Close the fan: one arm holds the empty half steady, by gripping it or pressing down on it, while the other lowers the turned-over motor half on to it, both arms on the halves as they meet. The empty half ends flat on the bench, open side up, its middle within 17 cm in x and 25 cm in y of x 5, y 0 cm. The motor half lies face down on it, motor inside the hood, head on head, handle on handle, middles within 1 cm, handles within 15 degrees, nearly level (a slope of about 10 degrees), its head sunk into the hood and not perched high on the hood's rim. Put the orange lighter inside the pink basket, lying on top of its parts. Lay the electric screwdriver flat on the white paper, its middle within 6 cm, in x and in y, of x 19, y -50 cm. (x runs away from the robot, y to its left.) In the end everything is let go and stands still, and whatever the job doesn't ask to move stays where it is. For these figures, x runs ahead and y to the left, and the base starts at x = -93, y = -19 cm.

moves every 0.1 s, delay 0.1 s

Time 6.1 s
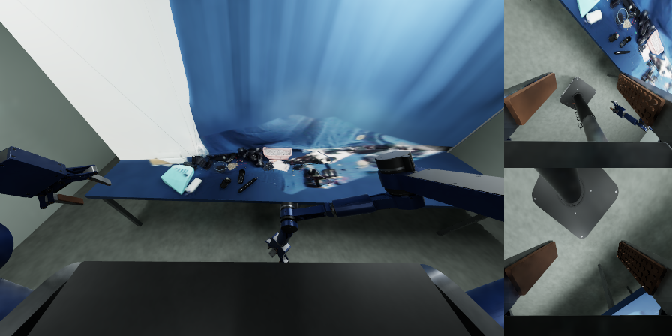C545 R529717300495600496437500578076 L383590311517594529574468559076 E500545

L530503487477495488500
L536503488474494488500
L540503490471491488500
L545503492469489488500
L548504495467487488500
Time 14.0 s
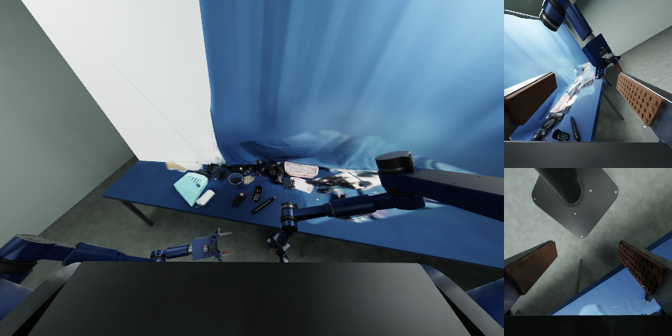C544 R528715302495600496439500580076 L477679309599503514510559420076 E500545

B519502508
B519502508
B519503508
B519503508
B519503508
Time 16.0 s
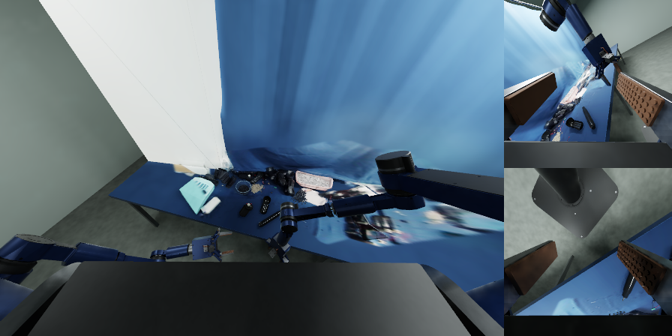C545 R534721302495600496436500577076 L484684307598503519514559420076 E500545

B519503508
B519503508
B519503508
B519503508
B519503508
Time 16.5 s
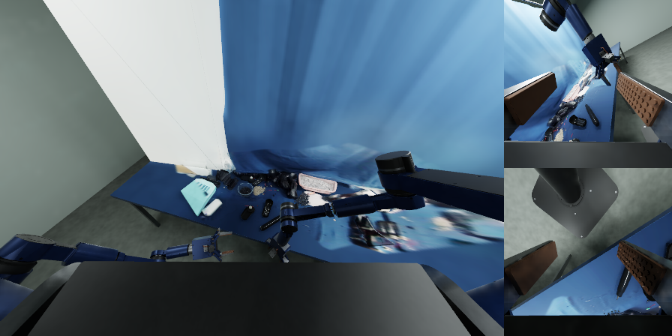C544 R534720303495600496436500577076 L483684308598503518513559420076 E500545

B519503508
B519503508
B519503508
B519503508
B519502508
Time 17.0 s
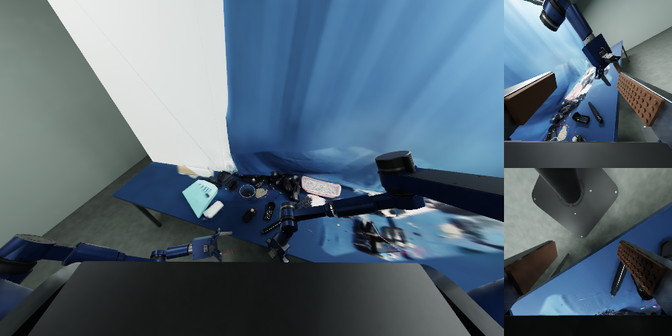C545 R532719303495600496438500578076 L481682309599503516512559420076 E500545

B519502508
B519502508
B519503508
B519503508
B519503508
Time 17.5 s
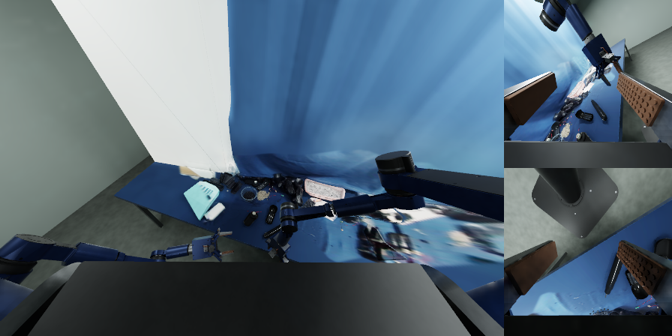C545 R533717302495600496437500577076 L483680308598503518513559420076 E500545

B520503508
B520503508
B520503508
B519503508
B519503508
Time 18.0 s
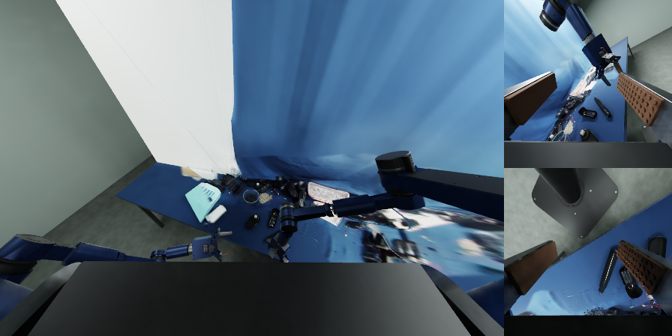C545 R531715302495600496437500577076 L480679307598503518513559420076 E500545

B519502508
B519502508
B519502508
B519503508
B519503508
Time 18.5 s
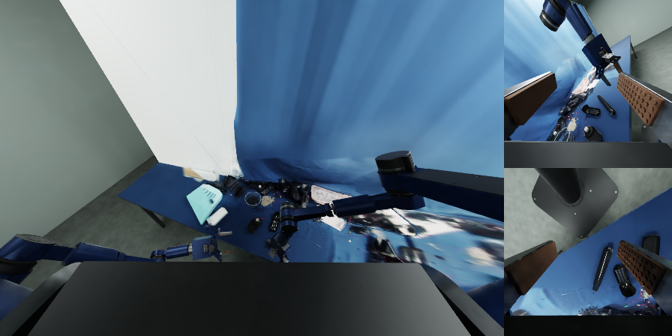C545 R532721305495600496437500578076 L482684311598503517513559420076 E500545

B519503508
B519503508
B519503507
B519503508
B519502508
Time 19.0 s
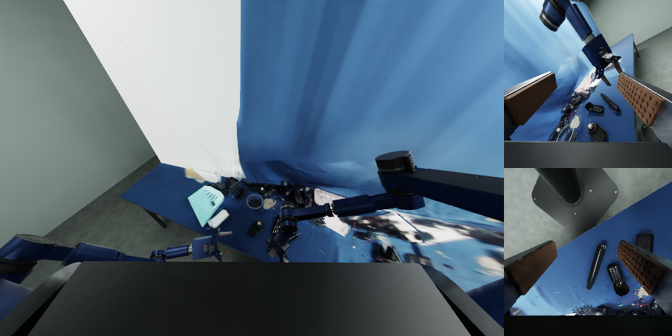C545 R532717302495600496436500577076 L481681307598503518513559420076 E500545

B519502508
B519502508
B519503508
B519503508
B519503508
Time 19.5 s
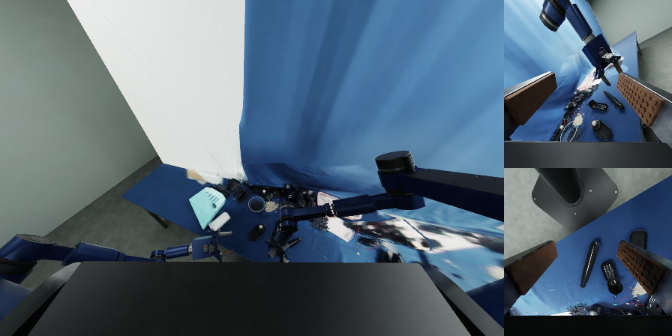C545 R532718303495600496437500578076 L482681309598503517512559420076 E500545

B520503508
B520503508
B520503508
B519502508
B519502508
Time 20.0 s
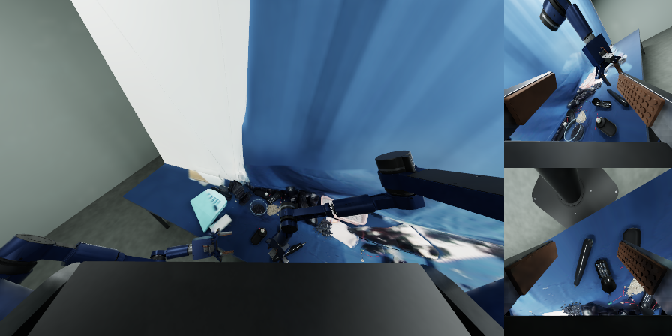C545 R529715307495600496437500578076 L479678312599503517512559420076 E500545

B519502508
B519503508
B519503508
B519503508
B519503508
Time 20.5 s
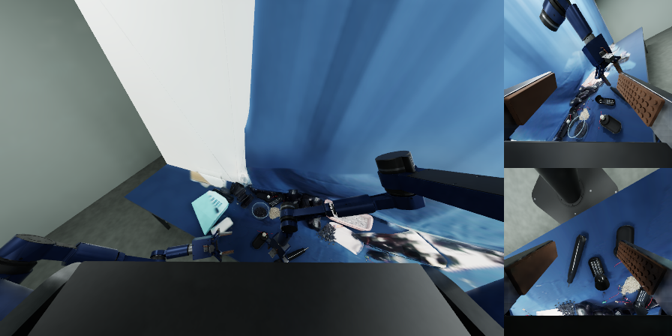C546 R534721299495600496437500577076 L483684305598503518513559420076 E500545

B519502508
B519502508
B519502508
B519503507
B519503508
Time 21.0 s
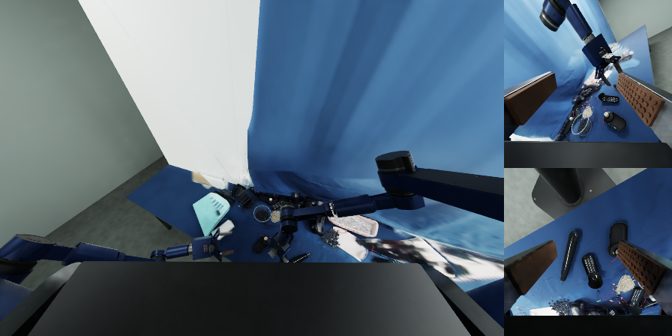C545 R534719302495600496437500577076 L484682307598503518513559420076 E500545

B519503508
B520503508
B520502508
B520502508
B519502508
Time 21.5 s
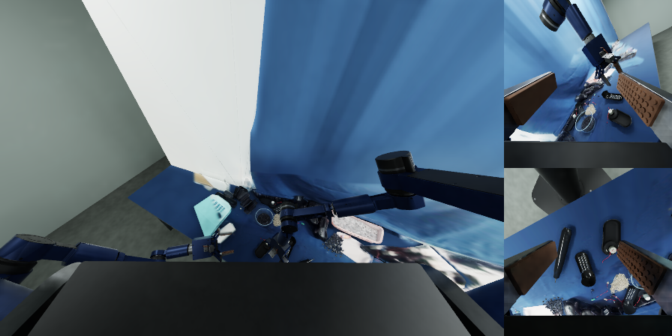C545 R533717307495600496437500578076 L483680312599503517512559420076 E500545

B519503508
B519503508
B519503508
B519503508
B519502508
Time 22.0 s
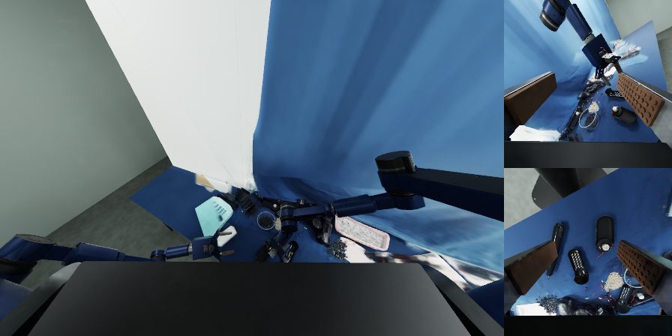C545 R531720300495600496437500578076 L481684306598503517512559420076 E500545

B519502508
B519502508
B519503508
B519503508
B519503508
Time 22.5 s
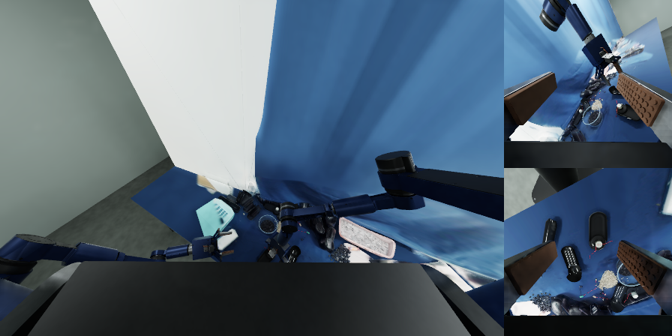C545 R531714302495600496437500578076 L480677307598503518513559420076 E500545

B519502508
B519502508
B519502507
B519503508
B515502506
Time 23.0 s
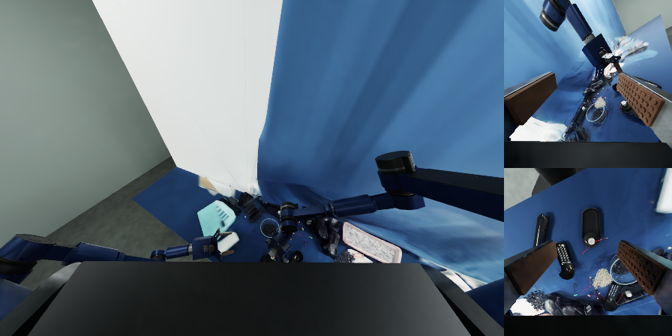C545 R534716302495600496437500578076 L484680307598503517512559420076 E500545

B510501503
B505501502
hold
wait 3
R499506500
R499511499
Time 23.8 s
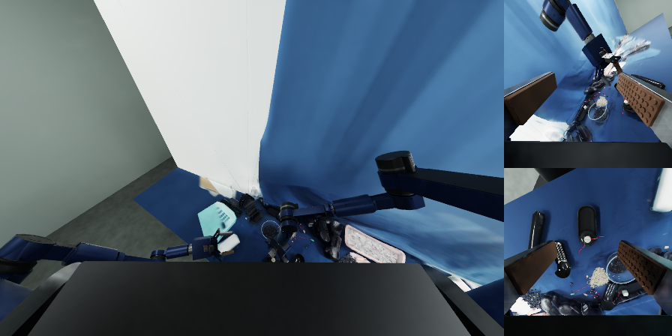C546 R530720300495600496438500578076 L480683306599503517512559420076 E500545

R499513498
R499513498500500499500
R499513498
R498513498
R498513498501499499500
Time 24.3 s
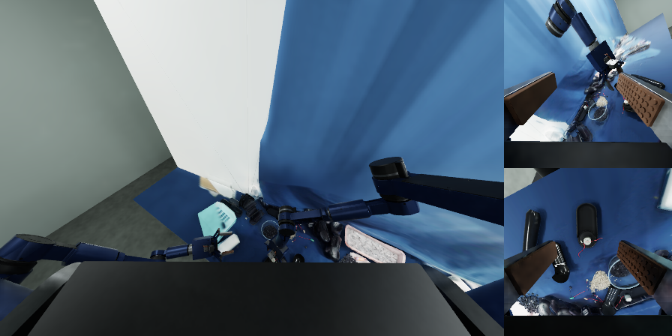C546 R530727300496600496438500578076 L480683306599503517512559420076 E500545

R499513499
R498513498
R499513498
R499515499
R499515499501500499500
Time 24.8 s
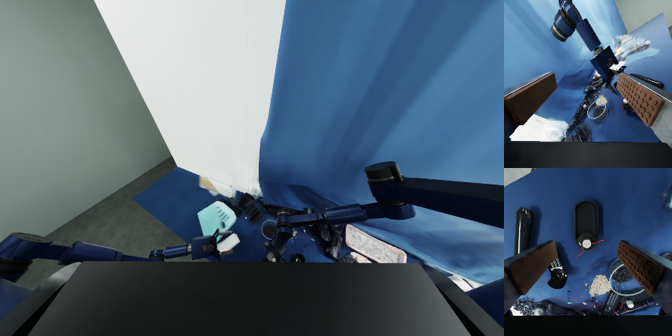C545 R530726302497600497436500577076 L480676308598503518513559420076 E500545

R499515499
R498515499 L500497500
R498514499 L500495500
R499514499500500499500 L500493500
R499509499 L501493500
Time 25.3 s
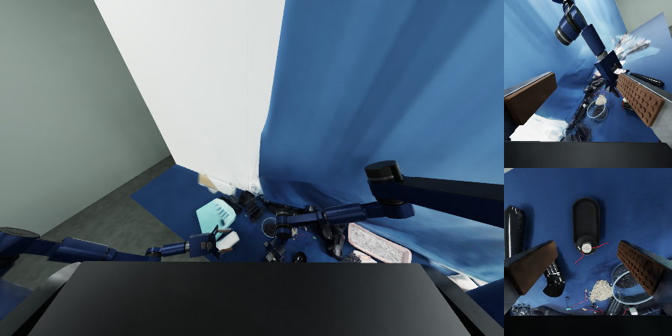C544 R534729304498600498437500577076 L485674311598503517512559420076 E500545

R499509500 L500493499
R499509500 L501491499
R499510499 L500494500
R499509499501500499500 L500494500
R499508499 L501494499
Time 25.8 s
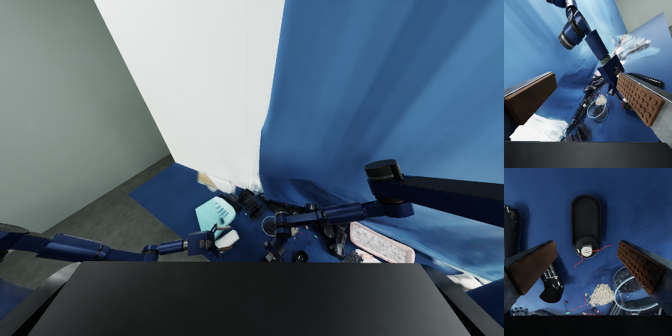C545 R532725301498600498436500577076 L483664308598503518513559420076 E500545

R498509500 L500497500
R499507500 L500496500
R500506500 L500494499
R500506500 L500495499
R500505499 L500495500
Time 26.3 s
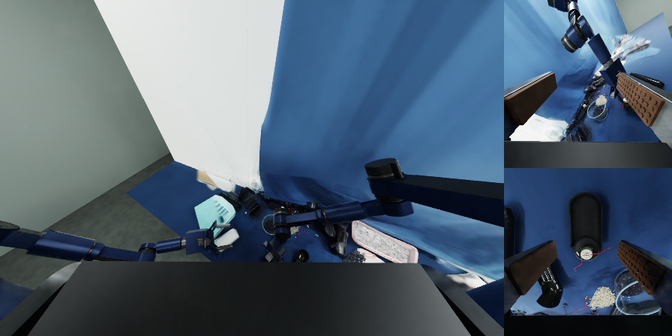C545 R529725300499600499437500578076 L480661308598503517512559420076 E500545

R499505499 L500496500
R499505500
R500504500 L501497500
R500503500 L500498500
R499504501
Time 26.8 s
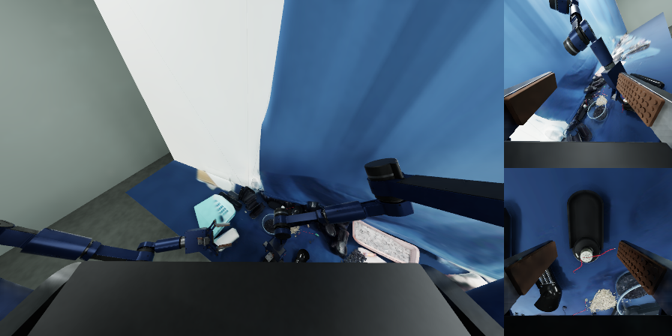C545 R529724300499600499437500577076 L480658308598503517512559420076 E500545

R499503500 L500498500
R500503500 L501498500
R500503499
R500504500501500499500
R500503500
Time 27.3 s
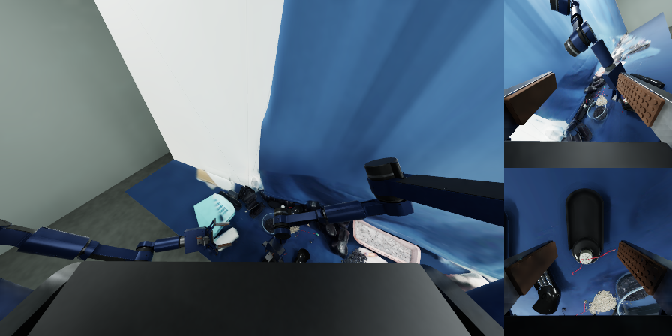C545 R529723300499600499436500577076 L481655308598503518513559420076 E500545

R499504500
R500502500 L500497500
R500503500 L500497500
R499503500
R499503499
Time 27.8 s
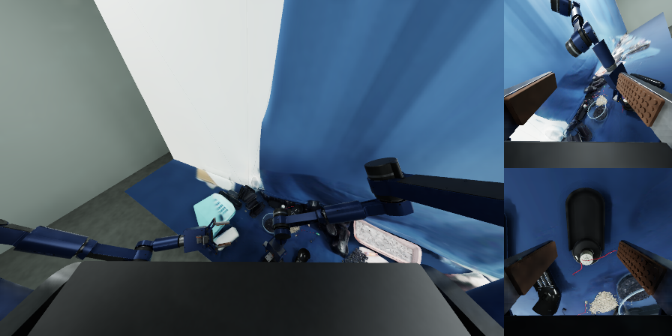C545 R532725299500600500436500577076 L484656307598503518513559420076 E500545

R499503500
hold
hold
hold
hold
hold
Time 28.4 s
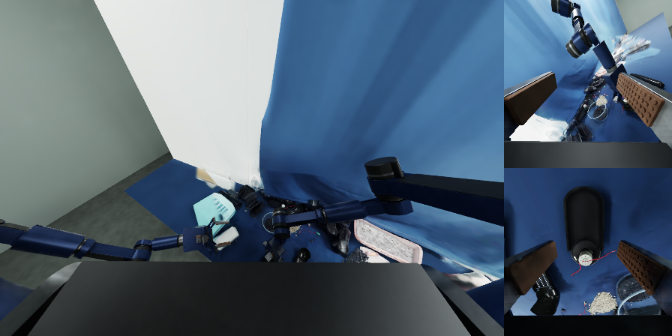C545 R529720301500600500436500577076 L481651308598503518513559420076 E500545

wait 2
R500506499
R501511498500499500500
R501508499
R501507498
R500509498
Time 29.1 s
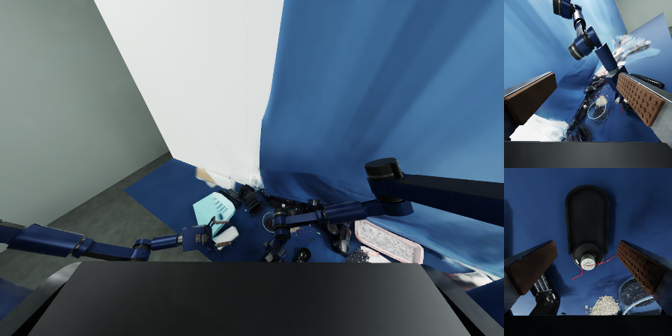C545 R530721300500600500435500576076 L481649308598503518513559420076 E500545

R500509499500499500500
R500507499
R500509501
R500508500 L500498500
R499507500
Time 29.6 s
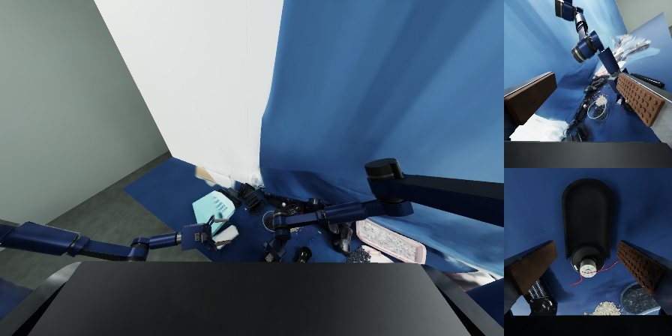C545 R526719298500600500435500576076 L478643307598503517512559420076 E500545

R500505499 L500497500
R500506500 L500497500
R500505500 L500497499
R500505500 L500498500
R500505501
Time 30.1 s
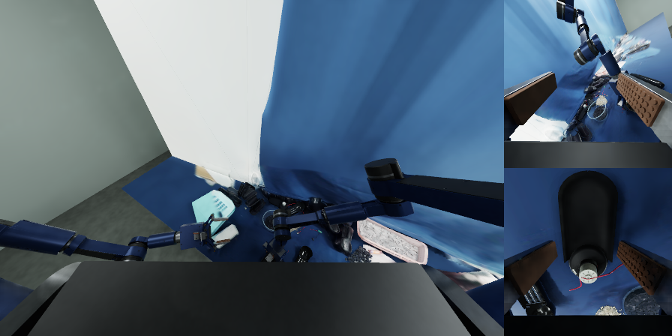C545 R532724302500600500435500576076 L483645310598503517512559420076 E500545

R501504500 L500498500
R500503500 L500498499
R499503500 L500498500
R500503500
R500504500
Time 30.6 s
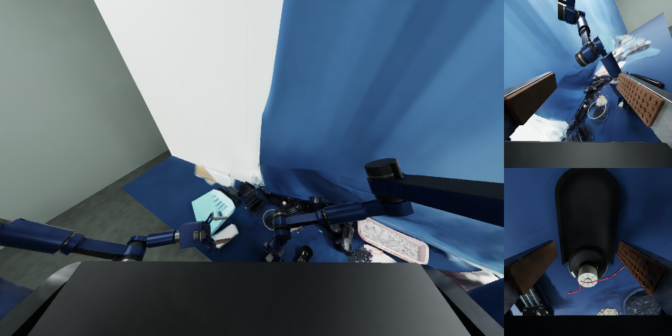C545 R532724302500600500435500576076 L483643310598503517512559420076 E500545

R500503500
R500503500
R500503500
R500503500
R500503500
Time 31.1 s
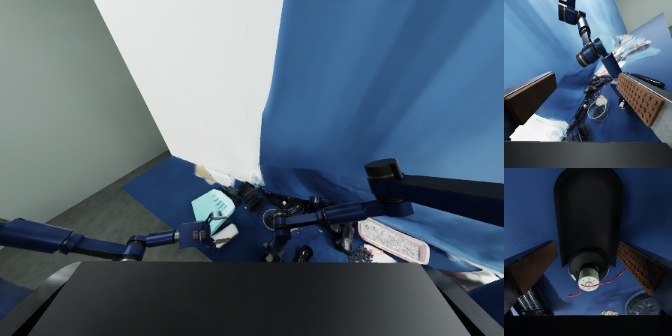C545 R530722301499600500436500577076 L481640310598503517512559420076 E500545

R500503500
R499504500
R500502500
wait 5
R500501500500500500483
R500501500500500500483
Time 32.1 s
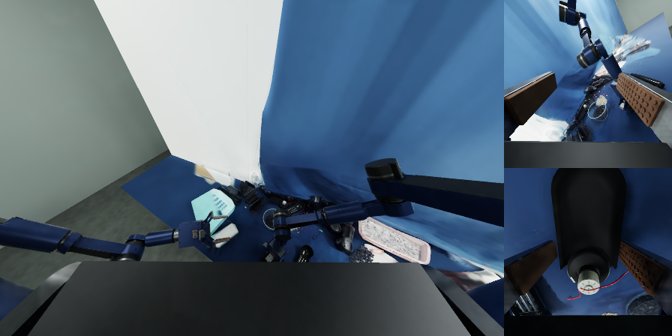C545 R530722301500600500435500576074 L481639310598503517512559420076 E500545

R500500500500500500487
R500500500500500500492
R500501500500500500492
R500501500500500500491
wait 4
R500495500
R500490500
R500488501
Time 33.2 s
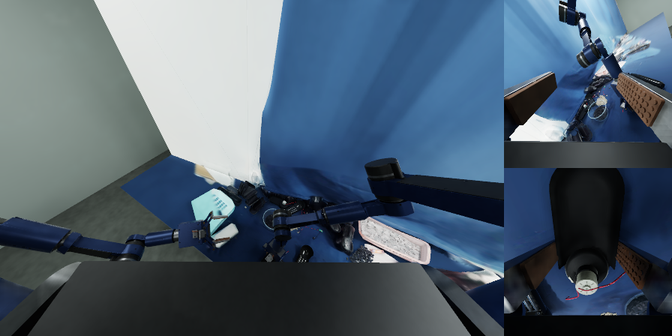C545 R529720301499600500435500576068 L481639310598503517512559420076 E500545

R501488501
R500487501
R500488501
R500488501
R500488501
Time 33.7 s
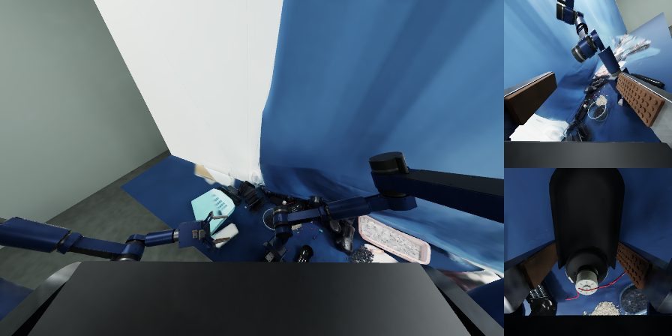C545 R529714301499600500435500576068 L481639310598503517512559420076 E500545

R500488500
R500488501
R500487501
R500487501
R500488501
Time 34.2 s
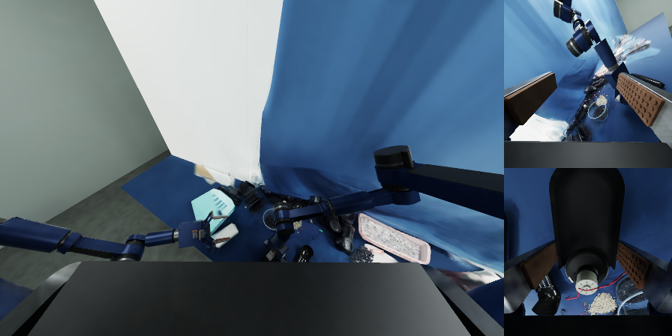C545 R529707301499600500435500576068 L481638310598503517512559420076 E500545

R500488500
R500493500
hold
hold
hold
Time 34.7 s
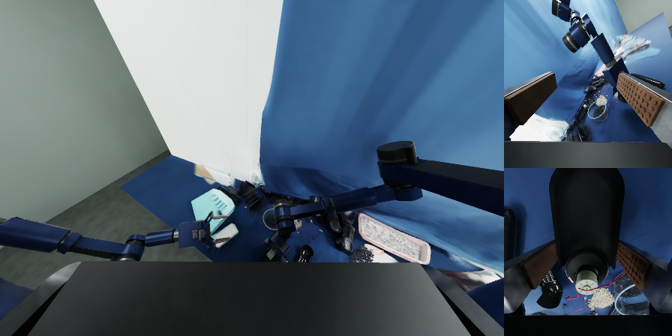C545 R529703301499600500435500576068 L481638310598503517512559420076 E500545

R498501501
R494501505501501504490
R488501509502502508490
R484500512502503510490
R479497516502504513490
R476494520503505516490
R475489522503505518490
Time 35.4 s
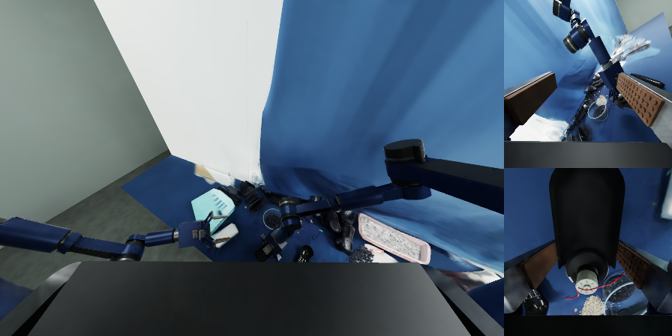C545 R520702307480598504441485579068 L481638310598503517512559420076 E500545

R475484521503504519490
R474478522503504521490
R476472519503503521490
R479466518503503521490
R482460514502502522490
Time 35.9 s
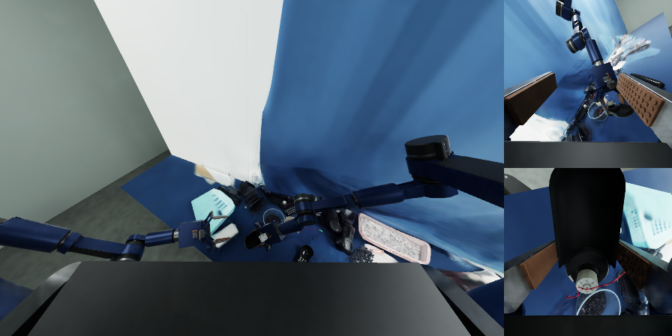C545 R504689318444582512458460581068 L481638310598503517512559420076 E500545

R485457510502501522490
R490455507501500520490
R492454503501498519490
R496456501501498518490
R500459498500498515490
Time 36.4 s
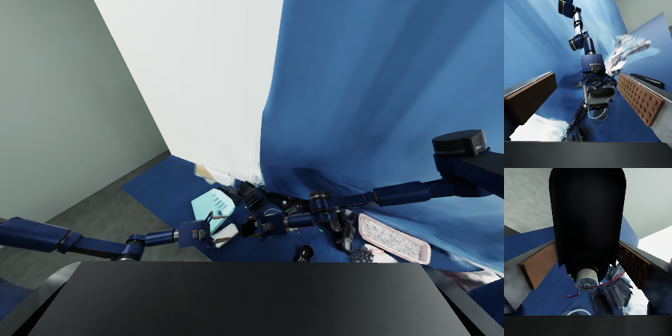C545 R496664321416553513478445580068 L481638310598503517512559420076 E500545

R501464496500498513490
R502471496500498511490
R503480496500499507490
R502488498500500504490
R501496499
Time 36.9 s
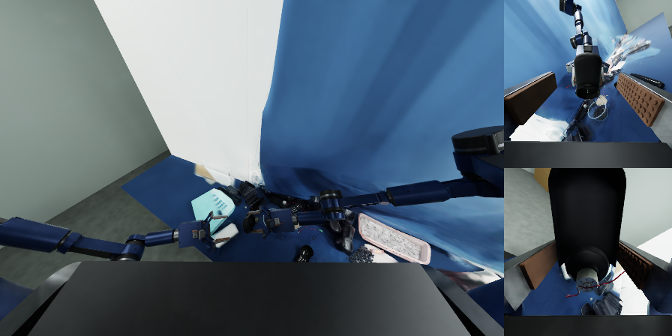C545 R497648319407535510487441580068 L481639310598503517512559420076 E500545

hold
hold
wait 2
L519502505500499500500
L554502511
L563498507
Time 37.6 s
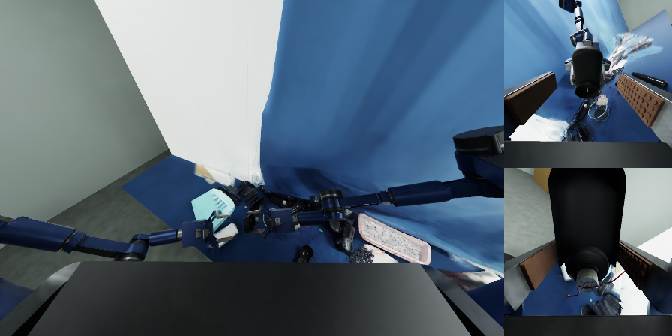C545 R497647319407534510487441580068 L488639312598504518512559420076 E500545

L534496500
L508498499
hold
hold
hold
